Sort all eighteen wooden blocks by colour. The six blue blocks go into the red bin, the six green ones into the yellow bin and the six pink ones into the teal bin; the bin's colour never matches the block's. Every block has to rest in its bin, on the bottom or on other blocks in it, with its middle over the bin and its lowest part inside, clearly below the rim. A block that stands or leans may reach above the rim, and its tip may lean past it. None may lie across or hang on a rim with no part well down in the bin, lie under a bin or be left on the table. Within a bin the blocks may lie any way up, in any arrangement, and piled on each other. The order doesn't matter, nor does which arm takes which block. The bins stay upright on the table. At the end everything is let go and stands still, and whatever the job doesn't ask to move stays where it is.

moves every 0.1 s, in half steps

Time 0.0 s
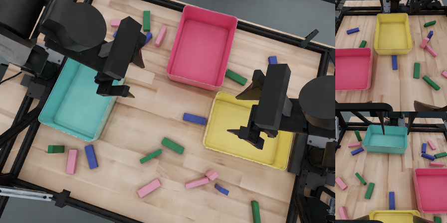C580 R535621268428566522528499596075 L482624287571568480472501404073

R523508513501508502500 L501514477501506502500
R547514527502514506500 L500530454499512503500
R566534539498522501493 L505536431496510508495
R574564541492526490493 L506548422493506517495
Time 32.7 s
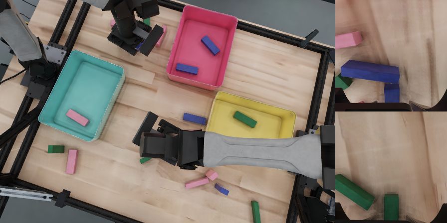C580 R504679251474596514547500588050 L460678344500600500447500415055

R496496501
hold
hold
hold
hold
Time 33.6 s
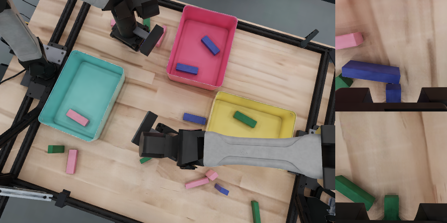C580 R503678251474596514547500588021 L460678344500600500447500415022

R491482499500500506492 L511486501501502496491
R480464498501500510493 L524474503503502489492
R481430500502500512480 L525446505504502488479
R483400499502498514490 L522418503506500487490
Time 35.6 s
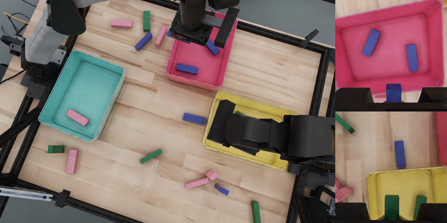C580 R549655257471595512535498594020 L510652332514599502460507408021

R568554495497486503490 L571538466497484491490
R557562494497486503490 L559556468496484495490
R542560493498486501490 L538568475495482504490
R533554491497488497490 L523568480496484506490
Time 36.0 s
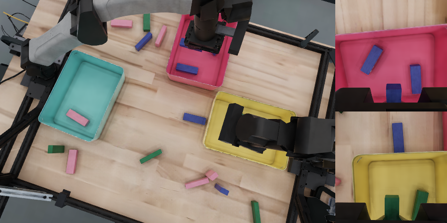C580 R556665257471595512531498595020 L518662330515599501467506406021

R522534491496490499490 L511546484497488503490
R518530490496492499490 L504536488497490503490
R518532490495494497490 L494534489498492507490
R519532487495494497490 L492536488499494509490
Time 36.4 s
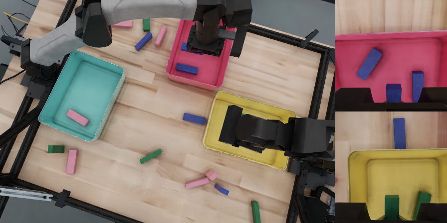C580 R556668257470595511530498595020 L519666329514599501472505404021

R519532487494494496490 L491542490497496511490
R520530489496494495490 L492544490497496511490
R518528490496494495490 L493540492499498509490
R515528489497494497490 L497530492
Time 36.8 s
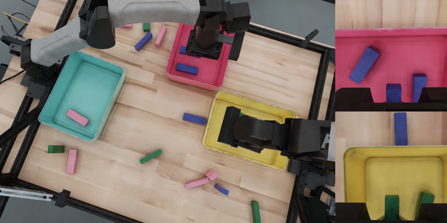C580 R557671257471595511529498596020 L518671329510599501473504404021

R511528488496494499490 L500524494
R511528488496494499490 L502524493498498501490
R510528486495494497490 L500528494
R513524487497494497490 L496520493
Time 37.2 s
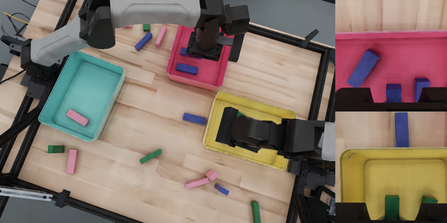C580 R556673257471595511529498596020 L519674329511599501473504404021

R515518487497494497490 L496512493
R516514486497494497490 L496510493
R517514488497494499490 L496508493
R515514489497494499490 L498506494
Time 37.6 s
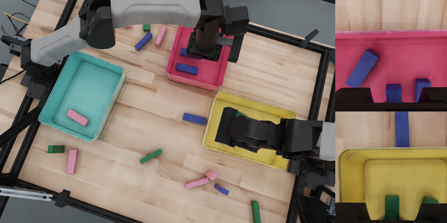C580 R556674257471595511529498596020 L519675329510599501473504404021

R517514488497494499490 L498506494
R511506490 L499506496
R504500492 L499506496
R498496494 L497506497
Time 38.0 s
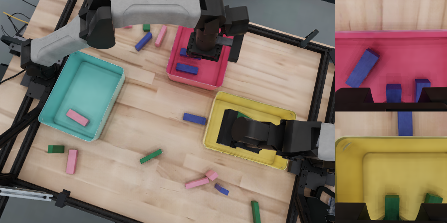C580 R558676257473596509528499596020 L519675329510599501474504404021

R496496495 L497504497
R497494497 L499504496
R497496499
hold
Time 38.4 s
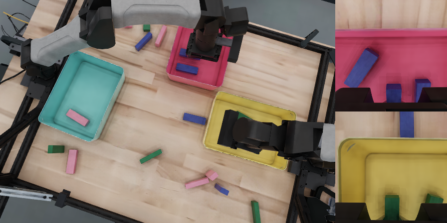C580 R558675256471595509527499596020 L519675329510600501474503403021

hold
hold
R488484502500500506519 L508492499501500496518
R475470502502500514519 L513482500502500493518
R477444501502500512518 L509450501501498491517
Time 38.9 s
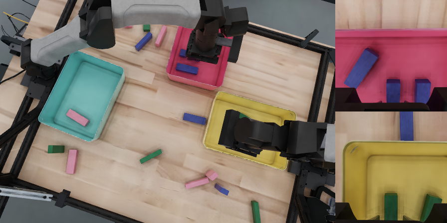C580 R557673256469595509526500596039 L518675329510600501474503403039

R483424499501500508500 L506418504503496489500
R478402484497506503505 L492400509503482489500
R465386470494512502505 L482394516503468489500
R453398452494514500505 L473400521504456486500
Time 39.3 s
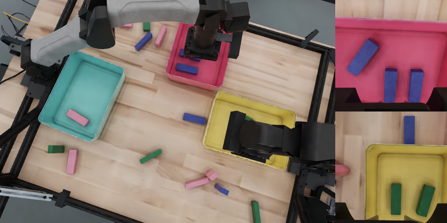C580 R557660252472596506525501597044 L515669328506600501482502402038

R448418445493516498500 L477394526506448479500
R450446438494516496500 L470398537508442479506
R455464435496514493500 L463414546508438480506
R454472431497514492500 L457438550508436485505
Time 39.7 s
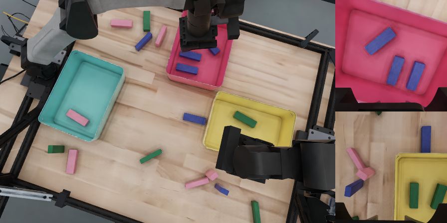C580 R552651240476597502526504597045 L510660330511599505507504400044

R450476430498514494500 L452450547506436487500
R447484429501516496500 L452456545506438485500
R449490428501516496500 L454456545507438483500
R452502430503518495500 L454458547507438483500
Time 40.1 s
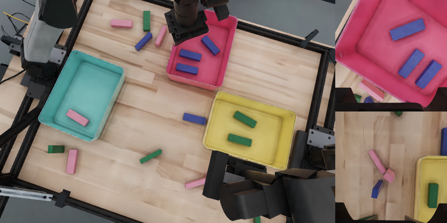C580 R546648226479598501527505596045 L503659335511599510536505407044

R450510430503520495500 L456462546507438483500
R469534451505522490500 L458472545507438483500
R484554471506524487500 L460482545507438483500
R491562497507528489500 L464490544509438482500
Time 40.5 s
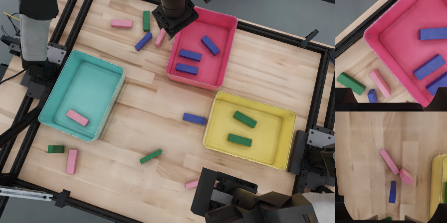C580 R542653218483599502533504594045 L497661340512598515562505421044

R490564509508530493500 L468496542509438482500
R497564518508526491500 L473504540509438482500
R498560520508524491500 L480508536509438482500
R496550518506518492500 L485514532508444485500
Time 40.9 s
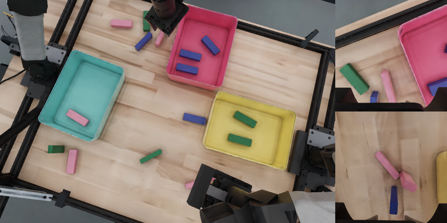C580 R542660217485599503540503591045 L493668343511597521581503442044

R496544518506516492500 L490518528506452485500
R496534518506512494500 L494502525506466487500
R496532518506512494500 L493500523506474492500
R496532518506512494500 L495500525504480494500
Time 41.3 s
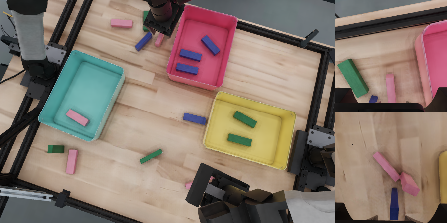C580 R541663217485599503542503591045 L493673344511597523589501455044

R496532520506512494500 L495498523505486496500
R496532518507510496500 L493504523505488496500
R490530516507510496500 L492512521504490499500
R492528515507508496500 L490510520503490501500
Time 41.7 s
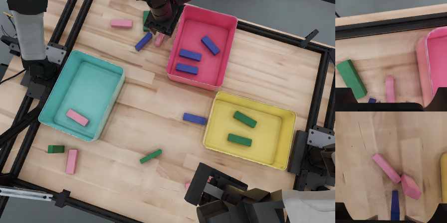C580 R540664217485599504543503590045 L493674345512596524591499459044

R494526515507508496500 L490510522503492501500
R494522515505508496500 L490514522503492501500
R497522516506508494500 L495514523504492501500
R499522515506508494500 L496516520504494501500
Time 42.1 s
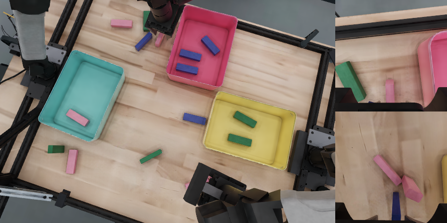C580 R540665217484599504543503590045 L494676346512596525592499460044

R499522515506508494500 L500514519504496499500
R499516515505508496500 L497510518
R497508511504506499500 L492506515
R496504508 L490504516
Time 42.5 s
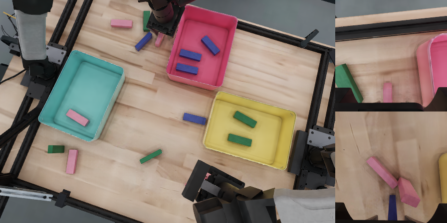C580 R540667218486599507546500589045 L495677346513596525592498460044

R499504503 L490502516
L490502516
L490502516
L490502514
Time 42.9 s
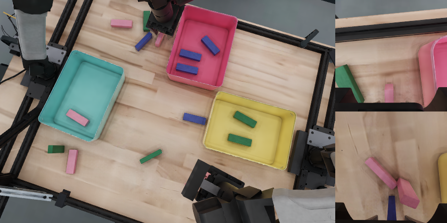C580 R540667219487599507546500589045 L495678347512596525592499461044

L493500511
L497498505
hold
hold
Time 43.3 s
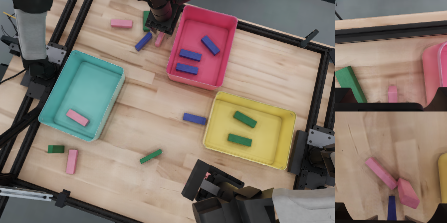C580 R540667219487599507546500589045 L494678348511596526593499462044

hold
R500500500498500501467 L502498499500500500468
R500498500498500501467 L502496499500500500468
R502498499499500498476 L502496499500500500475
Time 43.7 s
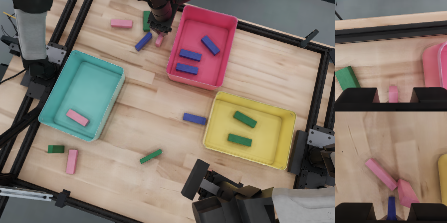C580 R539668219486599507546500589012 L494678348511596526593499462012

R504498499499498498495 L502496499500500500495
R494484494497498505500 L513480500503500495495
R485470488497498509500 L523464501504502488495
R486442490497498511489 L520436491504504488488
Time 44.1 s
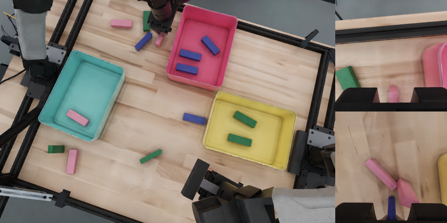C580 R540667219487599507547500589012 L493678348511596526593500462012

R486414490498498513490 L517408482504508486490
R478388497497496518490 L507396477504512486490
R472372503495494523490 L507394470503518484490
R473372509494492521490 L500404462502524487490
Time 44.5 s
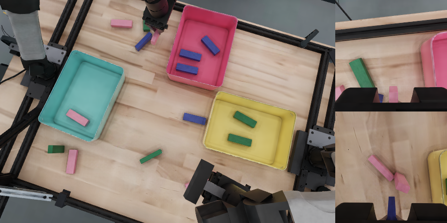C580 R540656220488599508546499589012 L490669346511596526591501459012

R477384526497492518490 L487420456501530491490
R478394541497494516490 L479428448498536494490
R483412539497494516490 L475442451496532495490
R483426550497498516490 L463450445497538497490
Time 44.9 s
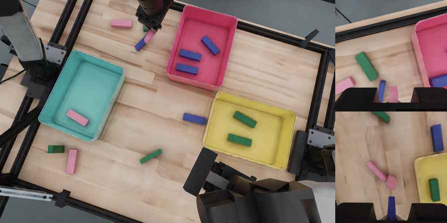C580 R539645227486599508547499589012 L487660341515595526585501448012

R486434559498500513490 L452452438495542497490
R485448575497504511490 L441452429495550497490
R482460580497504511490 L440452427496552495490
R484472579499502509490 L434460429496554495490
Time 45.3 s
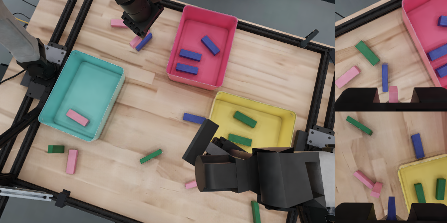C580 R538642240487599509553499585012 L477655333519596521573501431012

R483480577497502505490 L431470430497554497490
R481482576497502505490 L429478431497556497490
R481488578499502503490 L427482431497558497490
R484490579499502503490 L427488431497560497490
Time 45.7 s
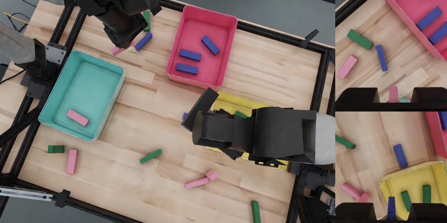C580 R537642254488599510558499581012 L466652324524596516553501415012

R483488582499500504490 L426492434497560497490
R483484582499500504490 L426500436497562497490
R483482582500500506490 L426506440497562497490
R483484582 L427516444497562497490
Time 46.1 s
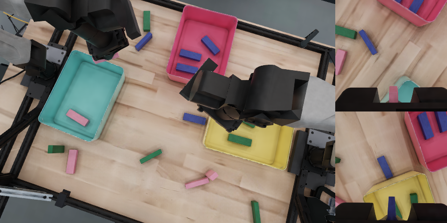C580 R536642269489599511563498578012 L454653316528596509527501404012

R483484583499498504490 L428526448498562494490
R483484583 L432540455498560494490
R481486584500496506490 L441550462497560492490
R481486584500496506490 L453556471497552492490
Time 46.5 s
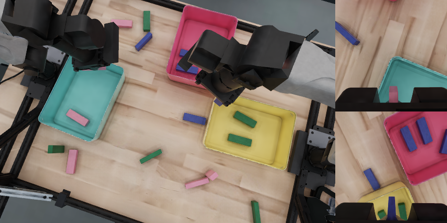C580 R535642284490599511565498576012 L443660310531595501499501400012

R484484585500496506490 L461558479498546494490
R484490585502494506490 L472550486497534497490
R484498585502492506490 L480542490497524497490
R485516575501490504490 L486532490497516497490
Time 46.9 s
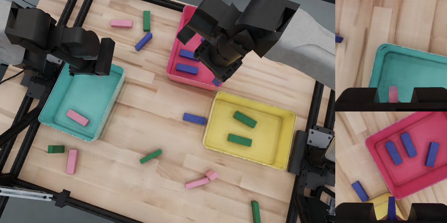C580 R534643298490599511566498575012 L439669310532595497486502401012

R488532567499488503490 L489526491496512499490
R492550547498486501490 L491522492496510499490
R490556535499484503490 L491520492496508499490
R496538514498486501490 L493514492496506501490
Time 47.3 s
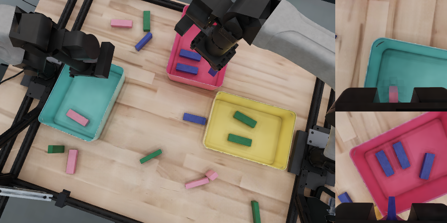C580 R533651307489599511564498577012 L437673310531595497483502401012

R503542501496486499490 L495512491496506501490
R499546503496486501490 L499514490496506499490
R500536500496488501490 L497514491496506501490
R501526497496490501490 L491514490495506504490
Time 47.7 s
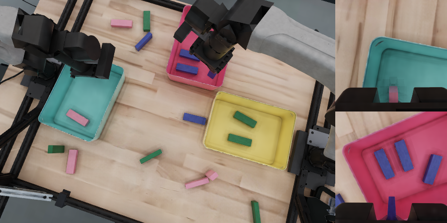C580 R534657307489599510560499580012 L437674310531595497483502401012

R497526499499492503490 L493514492495506504490
R499520496498492501490 L493512492497506503490
R501516496498494501490 L493508492497504503490
R497514499 L495504491
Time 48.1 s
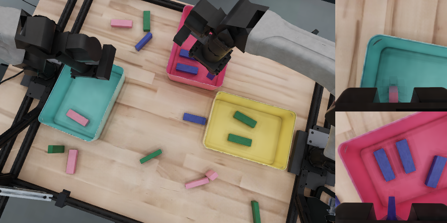C580 R534661307489599510559499581012 L437675310530595496483502402012

R497514497 L495504491
R495512497 L497504492
R493512498 L497504492
R491516497498494501490 L496504493
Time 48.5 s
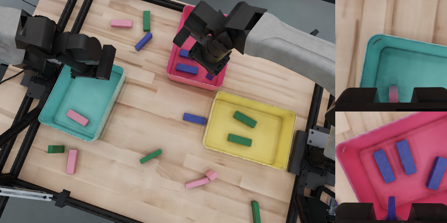C580 R533663308488599510559499581012 L437675310530595496482501402012

R490520495498494501490 L498502494
R492518494498494501490 L498500494
R496514493497494499490 L501500496
R496510493497494499490
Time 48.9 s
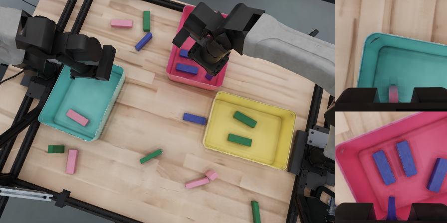C580 R533664308488599510559499581012 L436676309529596495482500402012

R496508495
R496508495
R496508495
R496508495
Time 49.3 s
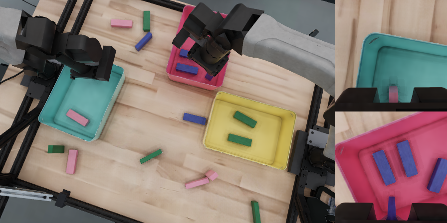C580 R533665308488599510558499582012 L436676309529596495482500402012

R496506495
R496502495
R497500497
R497500497
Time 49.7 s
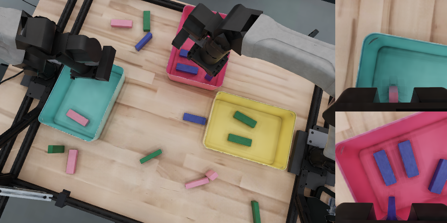C580 R533665308488599509557499582012 L436676309529596495482500402012

R497500497
hold
hold
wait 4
R493484504502502506518 L501498502500500500517
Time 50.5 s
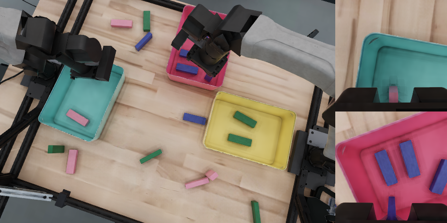C580 R533665307488599509557499582012 L436676309529596495482500402012

R488470508505502509518 L501500502500500500517
R487442504505500509516 L500498500500500500516
R485412501508498510500
R475398481508492510508
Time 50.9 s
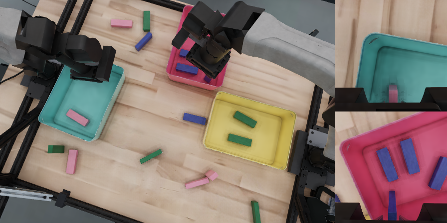C580 R533661306489599507556500583030 L436676309529595495482500402029

R467400463508486512508
R472418465508488512500
R477440455505486509510
R484452446503484503512
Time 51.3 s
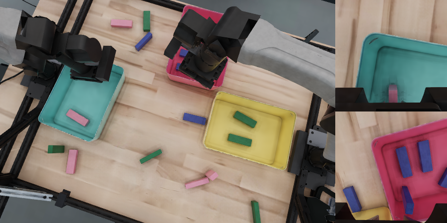C580 R529657298491599505549500587045 L436676309529595495482500402029

R484462432503480501507
R479472425502476499500
R484488425501476497500
R489502430498478494500
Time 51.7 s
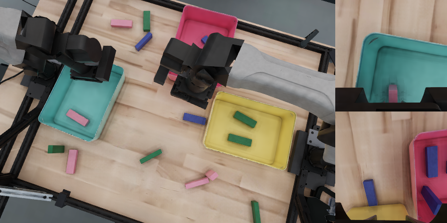C580 R525658285494600502537500593049 L436676309529596495482500402029

R492518437499480492500
R489528441499480492500
R490548451499484492500
R494562464499486490500
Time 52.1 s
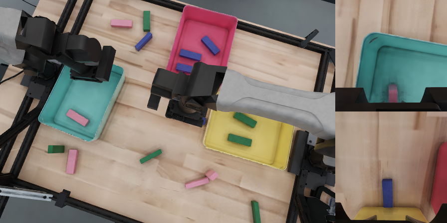C580 R522663274497600500526500597049 L436676309529596495482500402029

R503548482499494492500
R506542494499496492500
R502536499
R501528502
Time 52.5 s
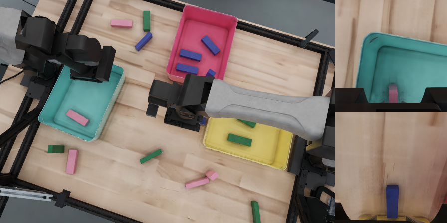C580 R522671272499600500524501597049 L436676309529596495482500402029

R506528500
R506526500
R504520501
R504518501
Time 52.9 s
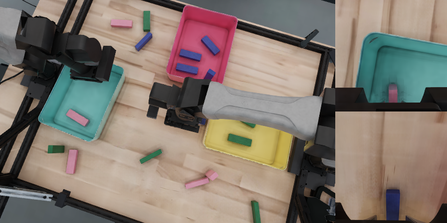C580 R522674272500600499524501597049 L436676309529596495482500402029

R504518501
R503514503
R505514503
R501514504
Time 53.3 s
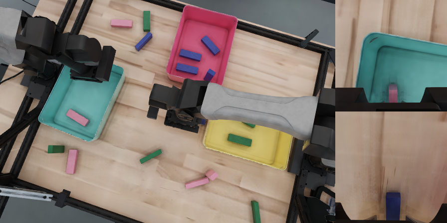C580 R522677272500600499524501597049 L436676309529596495482500402029

R501516508
R499516511502500499500
R499510511
R501506510
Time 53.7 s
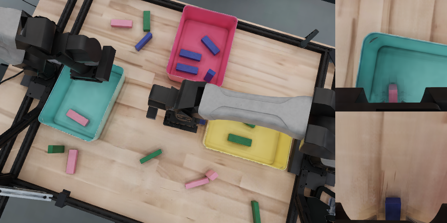C580 R521679272500600499523501597049 L436676309529596495482500402029

R503502509
R503500509
R503500509
R503500508
R503500508
R503500508
R502500506
hold
R501500502500502500474 L508472497498502494500
R501500502500502500474 L515442495498504488500
